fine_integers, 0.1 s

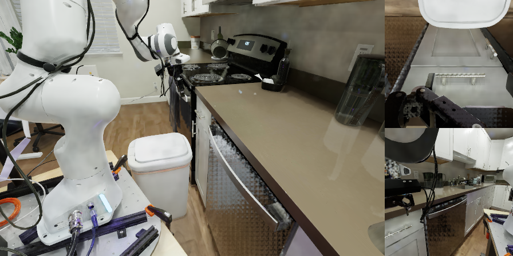R 553 312 12, 19 -9 -98, 43 90 -1, 88. Camera -23 -494 352, 55 68 -49, 78 -63 0
55254,31193,1153,6447,28647,-758,8760

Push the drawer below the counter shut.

done
